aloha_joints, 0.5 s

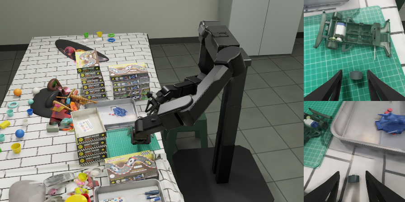R joints -2 0 36 -100 2 -15 53, 391 14 28, 70 27 -66, 34 -94 -1, 44. L joints 68 -43 -100 58 26 -57 14, 456 249 22, -4 -61 -79, -100 6 0, 43. Camera 545 1630 1222, -9 -82 -56, -99 11 0
[1.184, -0.744, -1.737, 1.019, 0.453, -1.001, 0.252, 0.43, -0.038, 0.000, 0.624, -1.747, 0.027, -0.269, 0.931, 0.44]

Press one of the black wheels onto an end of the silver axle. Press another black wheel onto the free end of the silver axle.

[1.181, -0.744, -1.741, 1.018, 0.450, -1.000, 0.252, 0.44, -0.035, 0.006, 0.623, -1.732, 0.020, -0.268, 0.934, 0.44]
